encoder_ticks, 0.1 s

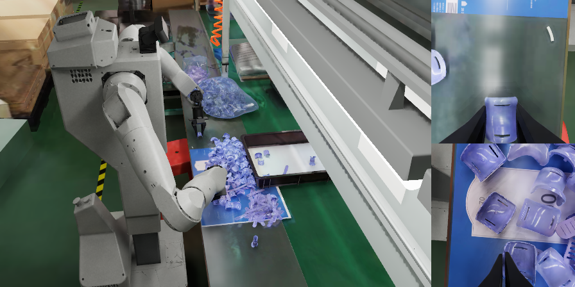R joints -43 -61 89 119 -14 -38 34, 318 -122 34, -4 37 -93, 100 8 -1, 3. L joints 14 86 -61 -106 15 4 40, 320 419 25, 1 -39 -92, -100 -5 1, 27. Camera 138 -1529 1304, 11 82 -56, 99 -14 0
1561,1355,3066,3398,1888,1613,2429,3,2207,3030,1355,847,2220,2092,2502,27

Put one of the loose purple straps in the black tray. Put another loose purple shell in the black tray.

1542,1333,3049,3438,1875,1587,2443,0,2215,3074,1365,808,2246,2103,2503,12
